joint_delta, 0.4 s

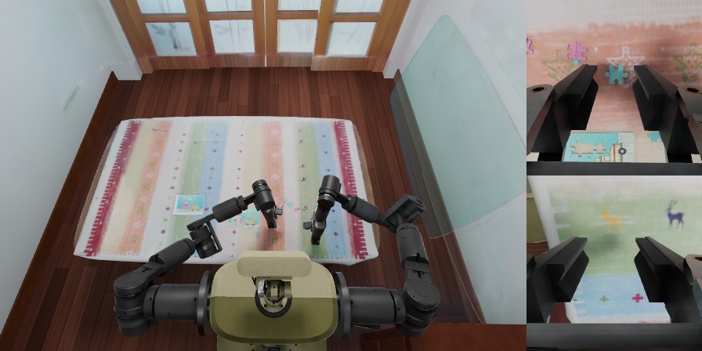R joints -27 77 28 -98 65 113 -14, 330 -182 88, 0 0 -100, 100 -6 0, 40. L joints -134 -113 153 -66 -34 95 23, 414 -9 41, -1 -17 -99, -100 6 0, 31. Camera -114 6 1331, 52 3 -86, 2 -100 -2

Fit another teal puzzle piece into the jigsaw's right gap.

R500500500500500500500502 L509496506514506483504502
